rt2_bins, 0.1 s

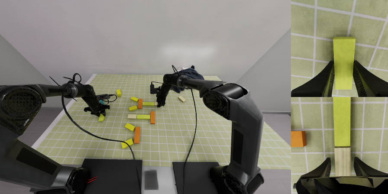R 407 -78 17, 1 18 -98, 100 -3 0, 45. L 312 318 17, 0 0 -100, 13 -99 0, 28. Camera 16 28 504, 68 -1 -73, -1 -100 1

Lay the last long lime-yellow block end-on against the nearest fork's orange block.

0 128 128 129 128 128 128 138 128 128 128 128 128 128 254
